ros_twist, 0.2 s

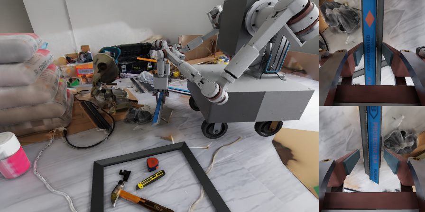R 448 -103 267, 1 8 -100, 98 -18 0, 56. L 480 82 258, -3 -20 -98, -98 18 0, 40. Camera 551 992 733, -6 -87 -49, -100 6 0

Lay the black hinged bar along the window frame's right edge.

right_twist: {linear: {x: 0.000, y: 0.005, z: 0.005}, angular: {x: 0.02, y: -0.01, z: -0.02}}
right_gripper: {position: 0.058}
left_twist: {linear: {x: 0.000, y: 0.000, z: 0.000}, angular: {x: 0.00, y: 0.00, z: 0.00}}
left_gripper: {position: 0.000}
